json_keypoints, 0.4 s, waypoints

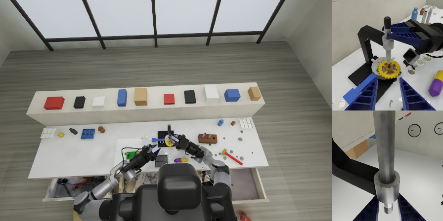R 439 -28 194, 46 84 28, -88 48 0, 27. L 361 65 189, 61 -70 -37, -76 -65 0, 34. Camera 31 19 1317, 49 -2 -87, -5 -100 0
{"right": {"points": [383.9, -128.5, 160.0, 459.9, -38.9, 194.1, 418.3, -16.2, 194.1]}, "left": {"points": [288.7, 149.1, 234.1, 340.8, 47.0, 189.3, 382.1, 82.4, 189.6]}}

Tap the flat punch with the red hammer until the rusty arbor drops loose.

{"right": {"points": [377.2, -139.9, 159.7, 454.4, -50.9, 193.6, 410.2, -26.8, 193.6]}, "left": {"points": [288.8, 149.3, 234.1, 340.8, 47.2, 189.4, 382.1, 82.7, 189.6]}}
